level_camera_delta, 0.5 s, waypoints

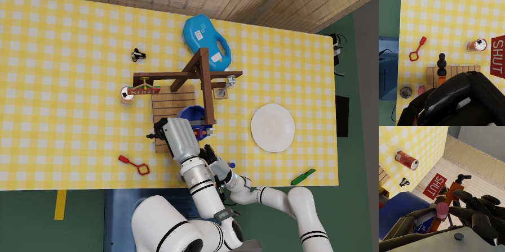R 178 748 14, -67 30 68, -51 -85 -12, 17, tips -7 80 132, -5 121 138, -14 89 85, -32 88 81, -51 93 79. L 123 746 48, -21 98 5, -7 -7 100, 9, tips 13 79 131, 15 113 137, 20 86 84, 37 87 77, 56 94 73. Camera 1032, 25 96 10, 97 -25 0

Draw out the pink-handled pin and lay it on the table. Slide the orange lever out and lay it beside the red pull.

R502502471500500500483 L500500500500500500491i500500500
